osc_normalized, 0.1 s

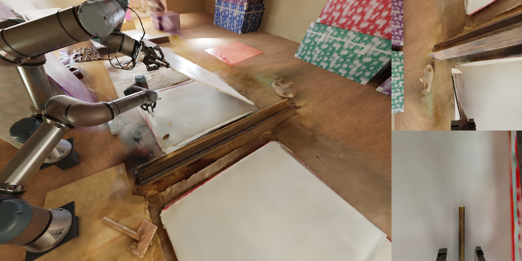R 618 411 19, 0 0 -100, -100 0 0, 30. L 727 121 515, 81 -5 -58, -58 4 -82, 10. Camera 492 -586 845, 33 56 -76, 87 -50 1

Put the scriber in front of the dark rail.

[0.000, 0.000, 0.000, 0.000, 0.000, 0.000, 0.32, 0.000, 0.000, 0.000, 0.000, 0.000, 0.000, 1.00]
